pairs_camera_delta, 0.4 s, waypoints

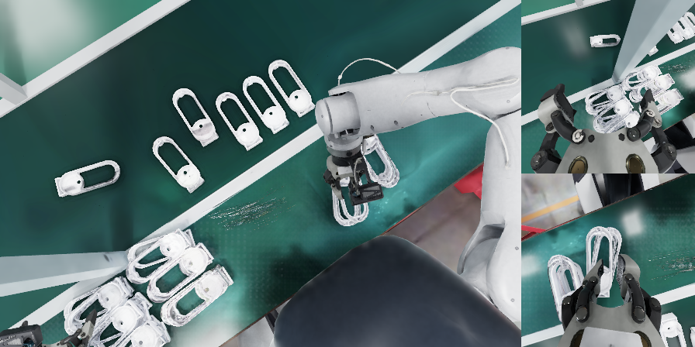R 206 43 1101, 15 70 70, -97 25 -3, 23. L -402 291 918, -14 -69 71, 98 -20 0, 121. Camera 1196, 0 -16 -99

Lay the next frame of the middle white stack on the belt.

R: position x=-1 y=+3 z=+26 rotation rx=-0.1 ry=-0.5 rz=+0.5 grip=+1
